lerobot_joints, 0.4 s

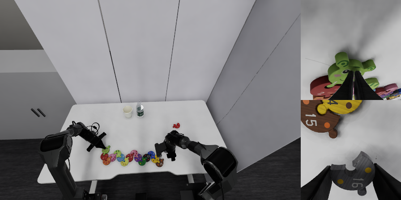R joints 34 97 -51 -4 47 -63, 239 -158 51, 3 -1 -100, 99 13 3, 49. L joints 13 117 -65 -31 65 -9, 303 268 27, -19 -51 -84, 67 -69 27, 0. Camera -81 -15 880, 69 -4 -72, -5 -100 1
{"right_j1.pos": 33.7, "right_j2.pos": 97.4, "right_j3.pos": -50.6, "right_j4.pos": -3.9, "right_j5.pos": 47.1, "right_j6.pos": -62.9, "right_grip.pos": 49, "left_j1.pos": 12.9, "left_j2.pos": 117.4, "left_j3.pos": -64.9, "left_j4.pos": -31.1, "left_j5.pos": 65.0, "left_j6.pos": -9.1, "left_grip.pos": 0}

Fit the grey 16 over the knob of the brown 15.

{"right_j1.pos": 39.9, "right_j2.pos": 98.2, "right_j3.pos": -50.9, "right_j4.pos": -5.0, "right_j5.pos": 48.2, "right_j6.pos": -57.7, "right_grip.pos": 39, "left_j1.pos": 12.6, "left_j2.pos": 117.5, "left_j3.pos": -64.4, "left_j4.pos": -30.5, "left_j5.pos": 64.1, "left_j6.pos": -9.2, "left_grip.pos": 0}
